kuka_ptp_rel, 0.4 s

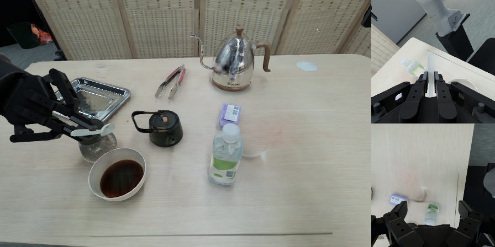R joints 0 -42 1 -153 0 111 44, 331 -250 316, 1 -1 -100, -100 -3 -1, 85. L joints 29 0 -11 -149 -47 94 149, 309 163 189, -28 -86 -42, -66 50 -56, 10. Camera 117 -11 403, 68 2 -73, 1 -100 -2

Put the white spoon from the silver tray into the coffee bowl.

L: PTP_REL {A1 0.66, A2 5.05, A3 0.63, A4 0.05, A5 3.09, A6 -1.03, A7 7.47}
L: GRIP(0.0)
